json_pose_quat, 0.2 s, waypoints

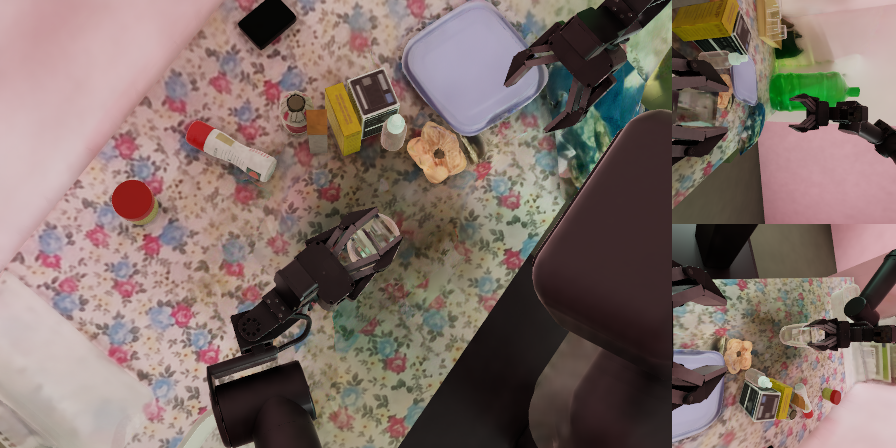R 215 -246 185, 19 67 -72, 96 -26 0, 70. L 278 -10 129, -25 -96 -9, -97 25 0, 41. Camera 205 189 1199, 12 -16 -98, -81 -59 0
{"right": {"position": [0.215, -0.246, 0.185], "rotation": [0.225, -0.737, -0.563, -0.298], "gripper": 0.070}, "left": {"position": [0.278, -0.010, 0.129], "rotation": [0.531, 0.452, -0.585, 0.413], "gripper": 0.041}}

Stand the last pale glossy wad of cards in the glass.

{"left": {"position": [0.278, -0.010, 0.123], "rotation": [0.531, 0.449, -0.587, 0.414], "gripper": 0.031}}
